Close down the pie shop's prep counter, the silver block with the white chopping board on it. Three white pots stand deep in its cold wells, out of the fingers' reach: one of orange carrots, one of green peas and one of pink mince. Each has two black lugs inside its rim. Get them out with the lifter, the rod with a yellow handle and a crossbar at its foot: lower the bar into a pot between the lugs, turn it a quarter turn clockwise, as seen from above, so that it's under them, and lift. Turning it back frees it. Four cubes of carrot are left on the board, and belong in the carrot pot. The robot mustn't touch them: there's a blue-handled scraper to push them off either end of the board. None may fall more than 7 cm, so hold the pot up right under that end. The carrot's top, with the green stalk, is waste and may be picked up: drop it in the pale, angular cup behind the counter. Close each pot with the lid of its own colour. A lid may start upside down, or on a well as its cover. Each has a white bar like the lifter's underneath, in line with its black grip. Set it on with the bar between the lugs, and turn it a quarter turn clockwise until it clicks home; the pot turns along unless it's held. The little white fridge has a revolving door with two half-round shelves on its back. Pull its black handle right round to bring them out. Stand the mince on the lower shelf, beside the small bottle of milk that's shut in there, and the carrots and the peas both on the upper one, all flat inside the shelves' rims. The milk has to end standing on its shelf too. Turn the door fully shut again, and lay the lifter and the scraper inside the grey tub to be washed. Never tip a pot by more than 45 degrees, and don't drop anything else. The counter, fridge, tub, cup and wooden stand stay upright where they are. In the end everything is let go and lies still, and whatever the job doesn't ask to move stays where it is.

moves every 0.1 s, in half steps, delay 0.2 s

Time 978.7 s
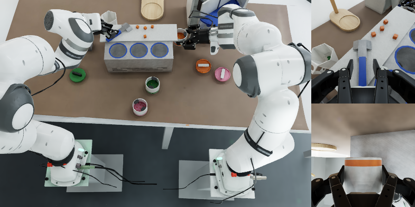C568 R531755441412540526472500404070e587651334 L455732435553571546566500425044e398639305

L502504504
L502504504
L502504504
L502504504
L502504504
L502508504
L502510504
L502520506
L502528506
L502532508
L500532508
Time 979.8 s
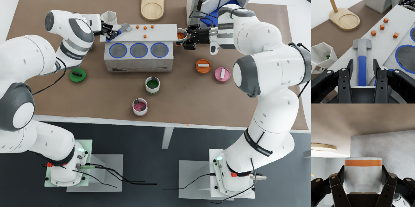C568 R531755441412540526472500404070e587651334 L455734435553571546566500425044e398639306

L500526508
L500520508
L500512508
L502506508
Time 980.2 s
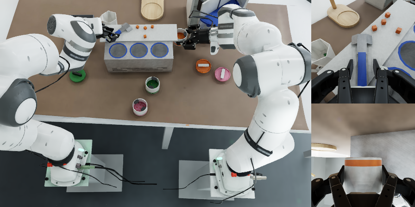C568 R531755441412540526472500404070e587651334 L455739435553571546566500425044e399639309

L503500510
L503498510
L503496510
L503496510
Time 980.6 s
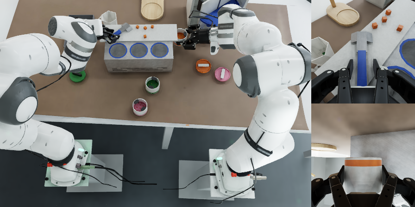C568 R531755441412540526472500404070e587651334 L455741435553572546566500425044e399640310

L503496510502498500460
L502498508502498500460
L502500504502500500460
L500500502500500500474
L500500500500500500483
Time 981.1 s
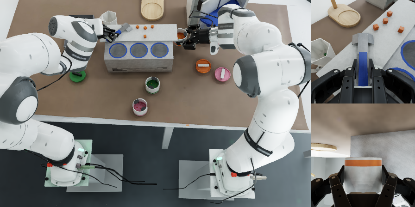C568 R531755441412540526472500404070e587651334 L455741436553571547566500425023e400640310

L498500500500500500483
L498500500500500500483
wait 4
L500490498
L500482498
L504462498494496494490
L506442498487490491490
L516426493469474478490
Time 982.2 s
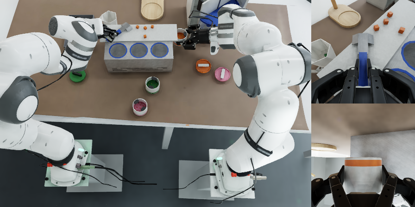C568 R531755441412540526472500404070e587651334 L455740437553571547567500425018e400640310

L523414487452460465490
L527416480437446455490
L529424478429438454490
L533436476419432452490
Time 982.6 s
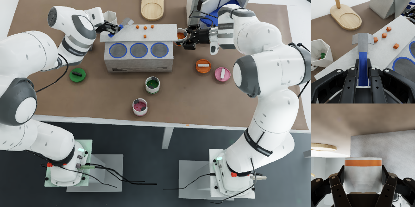C568 R531755441412540526472500404070e587651334 L459732438555571543575480437018e399639309

L537444476411426453490
L539450478407424455490
L539456480404422459490
L537464482404424463490
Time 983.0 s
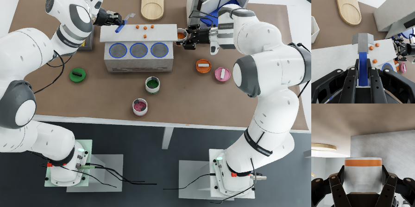C568 R531755441412540526472500404070e587651334 L466722436561571534579441483018e399639307

L535472486404428467490
L535480490400426472490
L536486492396426474490
L536492494399428480490
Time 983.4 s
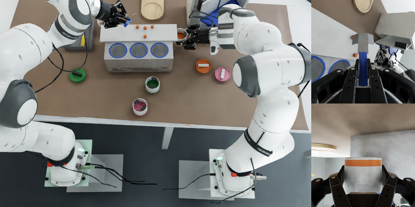C568 R531755441412540526472500404070e587651334 L472716434566571526561430536018e400639307

L536496494403432483490
L532504494409436487490
L530508494411440489490
L522516493428452494490
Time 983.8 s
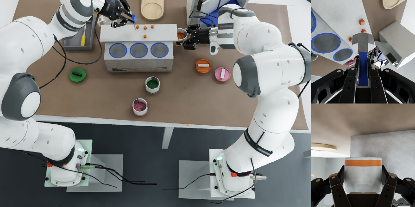C568 R531755441412540526472500404070e587651334 L480713433570570514524459588018e401640313

L516522493442464497490
L506524494460476500490
L502522492472486502490
L498512492482492503490
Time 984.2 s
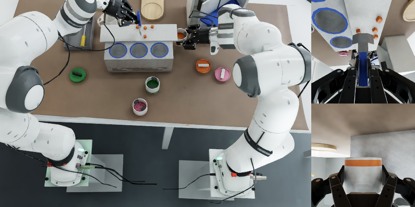C568 R531755441412540526472500404070e587651334 L484715433572569507500490600018e402641318

L495504490486496503490
L495498490490496503490
L495496490490498503490
L495496490492498502490
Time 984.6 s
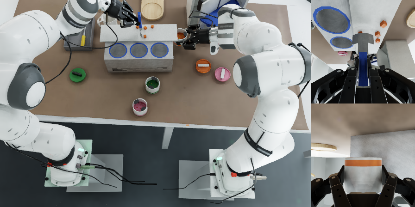C568 R531755441412540526472500404070e587651334 L485718433572569506496496600018e402641320

L495496490492498502490
L494498492494498504490
L494500492496498504490
L494500494
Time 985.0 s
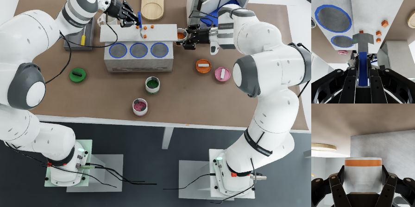C568 R531755441412540526472500404070e587651334 L485717433572569505495499600018e402641320

L496500494
L496500496
L498498496
L498498496
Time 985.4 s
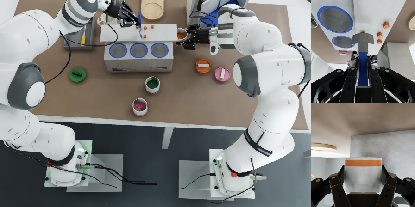C568 R531755441412540526472500404070e587651334 L484718432571570504494500600018e402641320

L498498496
L498498496
L498500496
L498502496
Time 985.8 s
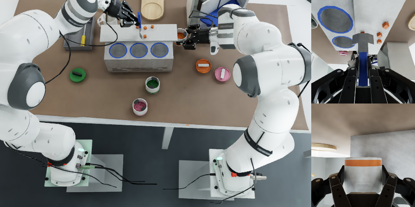C568 R531755441412540526472500404070e587651334 L484717432571570504495500600018e402641320

L498502496
L498504496
L498504496
L498502498
hold
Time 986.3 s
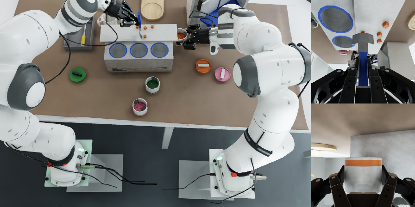C568 R531755441412540526472500404070e587651334 L484717432571570504495500600018e402641319

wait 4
L500506502
L500510502
L500522502
L500530504502502500490
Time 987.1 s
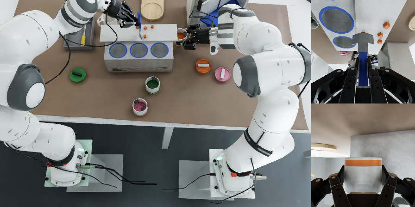C568 R531755441412540526472500404070e587651334 L484717432571570504495500600018e402641319

L502530506
L503528510
L511520513
L519514515504500498490
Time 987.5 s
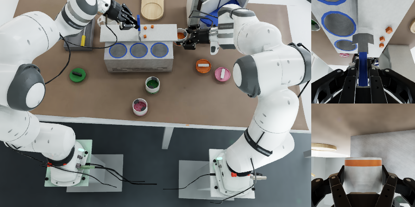C568 R531755441412540526472500404070e587651334 L483720430570571503494501600018e402641319

L533510516504498498490
L545508518504496498490
L559510519504490498490
L569510520502488498490
